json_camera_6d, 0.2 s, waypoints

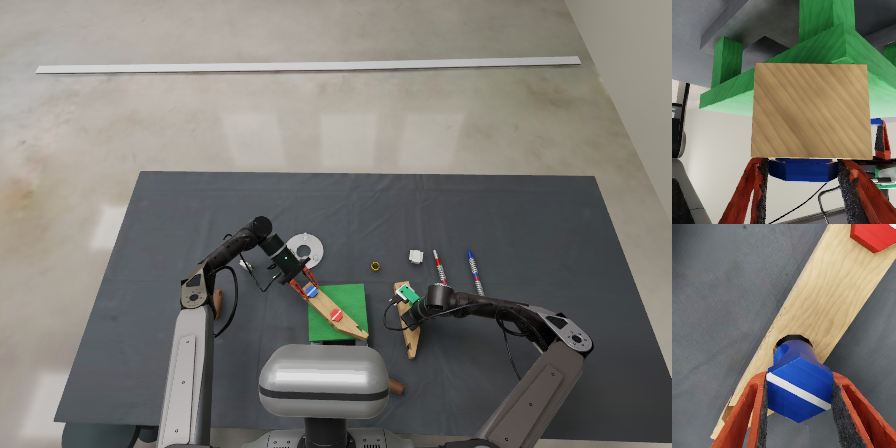R 232 277 1130, -8 38 92, 80 -53 29, 32. L -75 192 1121, 61 77 20, 69 -64 34, 36. Camera 1212, -2 -50 -87
{"right": {"position": [0.232, 0.277, 1.130], "rotation": [-0.598, -0.757, 0.261, 0.797, -0.528, 0.294], "gripper": 0.032}, "left": {"position": [-0.075, 0.192, 1.121], "rotation": [-0.386, 0.075, 0.919, 0.689, -0.639, 0.342], "gripper": 0.036}}

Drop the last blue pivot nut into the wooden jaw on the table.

{"right": {"position": [0.232, 0.277, 1.130], "rotation": [-0.598, -0.757, 0.261, 0.797, -0.528, 0.294], "gripper": 0.000}, "left": {"position": [-0.077, 0.192, 1.122], "rotation": [-0.390, 0.073, 0.918, 0.688, -0.639, 0.343], "gripper": 0.000}}
